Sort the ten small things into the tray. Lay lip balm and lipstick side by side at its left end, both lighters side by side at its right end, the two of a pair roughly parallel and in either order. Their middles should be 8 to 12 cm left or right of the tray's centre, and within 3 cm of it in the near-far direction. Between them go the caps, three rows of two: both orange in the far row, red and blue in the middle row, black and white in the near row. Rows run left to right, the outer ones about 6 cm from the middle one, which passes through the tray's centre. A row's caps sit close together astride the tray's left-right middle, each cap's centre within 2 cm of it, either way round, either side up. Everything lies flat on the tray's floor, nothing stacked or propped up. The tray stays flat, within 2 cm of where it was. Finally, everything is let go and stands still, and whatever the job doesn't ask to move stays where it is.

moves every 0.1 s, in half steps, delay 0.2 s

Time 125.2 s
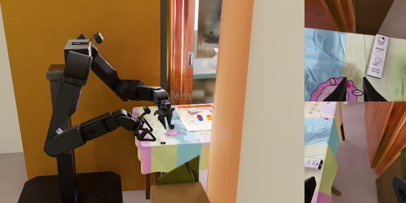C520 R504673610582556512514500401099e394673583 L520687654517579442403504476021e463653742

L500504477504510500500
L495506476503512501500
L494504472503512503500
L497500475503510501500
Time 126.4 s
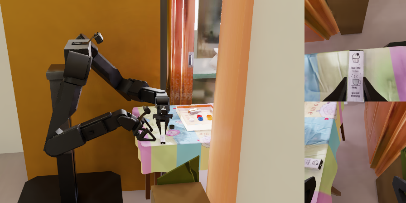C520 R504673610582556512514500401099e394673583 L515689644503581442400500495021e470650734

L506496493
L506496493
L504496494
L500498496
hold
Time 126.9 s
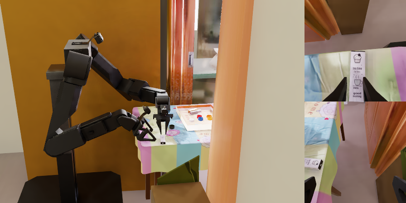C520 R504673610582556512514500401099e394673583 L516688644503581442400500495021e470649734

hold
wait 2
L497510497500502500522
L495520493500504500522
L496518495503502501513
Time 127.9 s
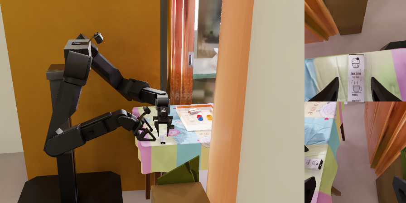C520 R504673610582556512514500401099e394673583 L515692642502582442400500497042e471649732

L497520497
L496520495
L496516495
L495512498
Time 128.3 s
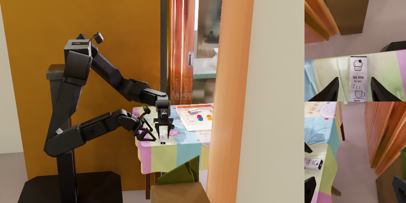C520 R504673610582556512514500401099e394673583 L516694641502582442400501497042e471649731

L496508500
L494508500
L494506500
L494506500
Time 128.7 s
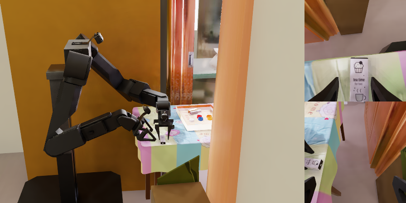C520 R504673610582556512514500401099e394673583 L516695641502582443400500497042e471649730

L494506500
L496504500
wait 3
L500500500500500500472
L500500500500500500472
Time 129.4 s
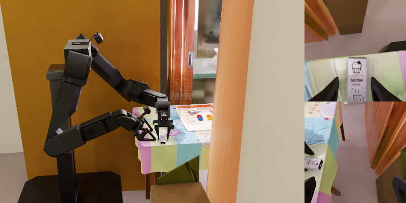C520 R504673610582556512514500401099e394673583 L515695641502582443400500497042e471650730

L500500500500500500484
L500500500500500500492
L500500500500500500492
L500500500500500500492
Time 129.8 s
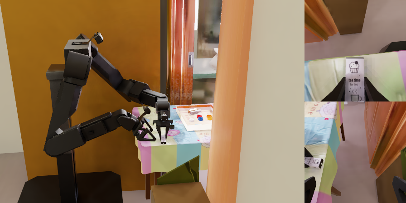C520 R504673610582556512514500401099e394673583 L515695641502582442400500497023e471650730

L500486506
L500470513
L522460530497486499490
L547456546497472497490
L541468547497476499490
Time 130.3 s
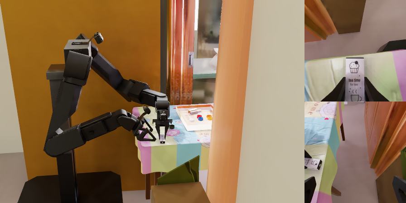C520 R504673610582556512514500401099e394673583 L515692641502582443400499495023e470650731

L537476542497478499490
L544474543497472499490
L539476541497476499490
L543478546497476499490
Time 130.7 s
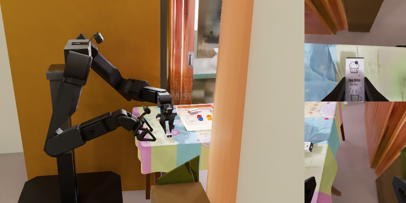C520 R504673610582556512514500401099e394673583 L524688649514582445403500476023e469650735

L548478548497470499490
L541480542497476499490
L541482547499476498490
L551482549500470500490
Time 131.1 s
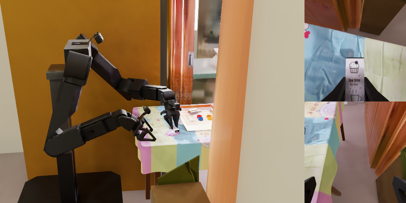C520 R504673610582556512514500401099e394673583 L532685657523582447408500460023e468650738

L542482544499476498490
L546484549501476497490
L555482556502470499490
L546484549500474500490
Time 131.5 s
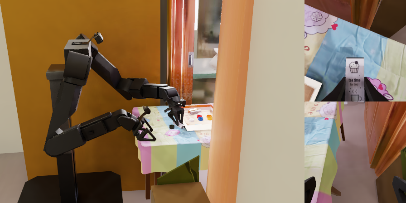C520 R504673610582556512514500401099e394673583 L540683663531582452416500445023e467650739

L552484553499474498490
L561484560501468497490
L554486552502474499490
L552484549500474500490
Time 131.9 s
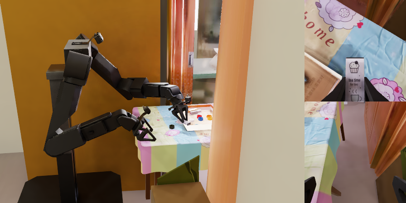C520 R504673610582556512514500401099e394673583 L548682671540582459429500430023e468650740

L561486554500468500490
L550488543499476498490
L551486534499476498490
L558488540499470498490
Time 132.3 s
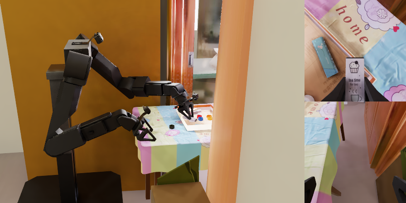C520 R504673610582556512514500401099e394673583 L557681681547582467442500418023e469648739

L549488535498476501490
L551494539498476501490
L559502544499468498490
L548502536500476500490
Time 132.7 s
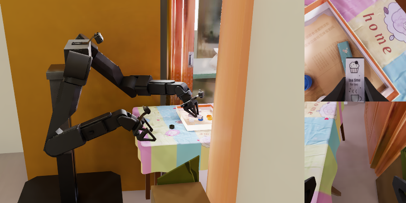C520 R504673610582556512514500401099e394673583 L566680687552582475457500410023e472645737

L540516526499478503490
L541526525498472501490
L536530521499474503490
L525528510499488503490
